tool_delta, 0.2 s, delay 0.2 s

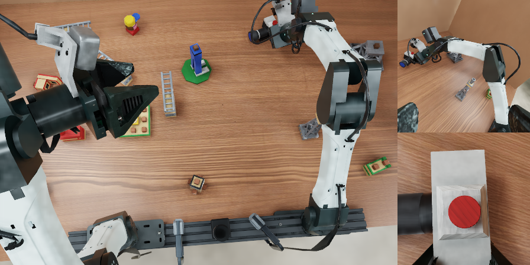R 242 858 598, -16 87 47, 94 0 33, 33. L -92 401 207, 82 28 50, 57 -42 -70, 63. Camera 883, -1 95 31, 100 1 0

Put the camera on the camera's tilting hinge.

R511498480500501499484 L497495501501499499501
